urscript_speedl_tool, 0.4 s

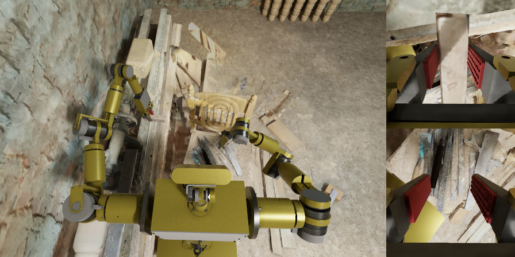R 171 1146 581, -12 98 17, 85 1 52, 48. L -259 1073 733, 14 99 -6, 20 3 98, 32. Camera 1445, 0 86 52, 100 1 0

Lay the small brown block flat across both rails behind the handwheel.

speedl(in_tool([-0.074, 0.153, 0.220, -0.08, -0.19, 0.39]), a=5) # right
rq_move(102) # right
speedl(in_tool([0.262, -0.020, 0.017, -0.05, 0.06, -0.36]), a=5) # left
rq_move(209) # left
